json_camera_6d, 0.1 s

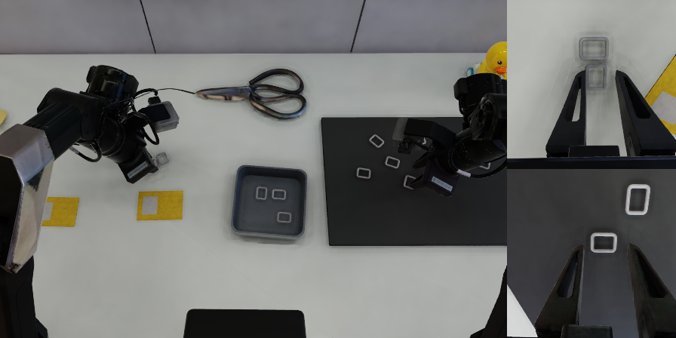R 282 9 888, -32 30 90, 36 -84 41, 36. L -187 -13 926, 30 26 92, 49 78 -38, 26. Camera 855, 0 -42 -91
{"right": {"position": [0.282, 0.009, 0.888], "rotation": [-0.877, -0.452, -0.163, 0.358, -0.841, 0.406], "gripper": 0.036}, "left": {"position": [-0.187, -0.013, 0.926], "rotation": [0.820, -0.563, -0.105, 0.489, 0.784, -0.382], "gripper": 0.026}}

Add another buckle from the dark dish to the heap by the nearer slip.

{"right": {"position": [0.282, 0.009, 0.888], "rotation": [-0.877, -0.453, -0.162, 0.360, -0.840, 0.406], "gripper": 0.037}, "left": {"position": [-0.147, -0.009, 0.897], "rotation": [0.861, -0.485, -0.152, 0.395, 0.828, -0.399], "gripper": 0.031}}
